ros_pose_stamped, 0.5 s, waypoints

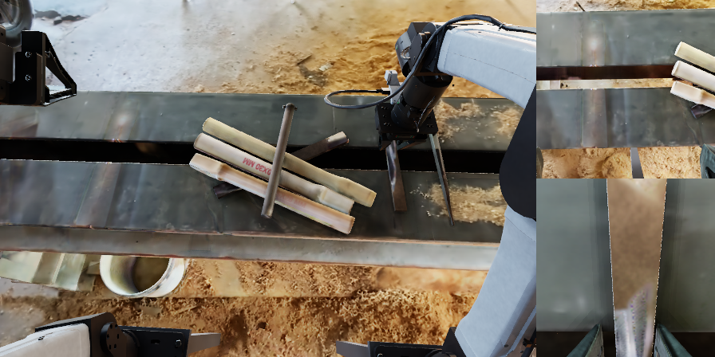R 407 -218 13, -2 1 -100, 1 -100 -1, 34. L 277 297 304, 48 1 -88, 0 -100 -1, 98. Camera 49 3 554, 44 5 -90, 5 -100 -3
right_pose: {position: {x: 0.4065, y: -0.2179, z: 0.0133}, orientation: {x: -1.000, y: -0.007, z: 0.008, w: 0.005}}
right_gripper: {position: 0.0342}
left_pose: {position: {x: 0.2774, y: 0.2969, z: 0.3039}, orientation: {x: -0.969, y: -0.001, z: -0.246, w: 0.006}}
left_gripper: {position: 0.0982}

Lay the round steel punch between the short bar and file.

right_pose: {position: {x: 0.4054, y: -0.2120, z: 0.0710}, orientation: {x: -1.000, y: -0.004, z: 0.004, w: 0.001}}
right_gripper: {position: 0.0357}
left_pose: {position: {x: 0.2774, y: 0.2969, z: 0.3040}, orientation: {x: -0.969, y: -0.001, z: -0.246, w: 0.006}}
